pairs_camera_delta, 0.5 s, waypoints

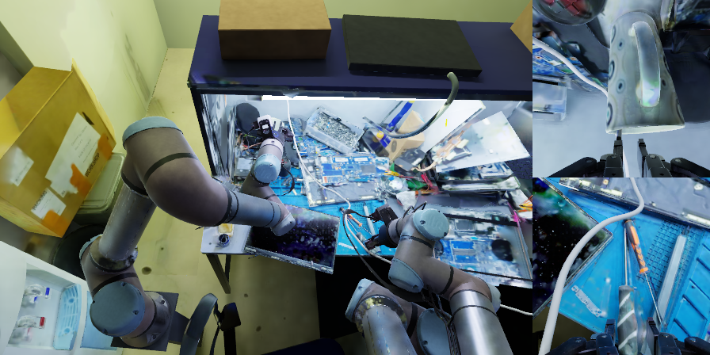R 356 213 972, -12 34 93, 90 -36 25, 35. L 43 -198 1097, 14 -59 80, -98 -20 2, 18. Camera 992, 2 -54 -84

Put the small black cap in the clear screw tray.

R: position x=+0 y=+0 z=+0 grip=-1 | L: position x=-4 y=+6 z=-27 rotation rx=+7.1 ry=+1.5 rz=-0.8 grip=+1
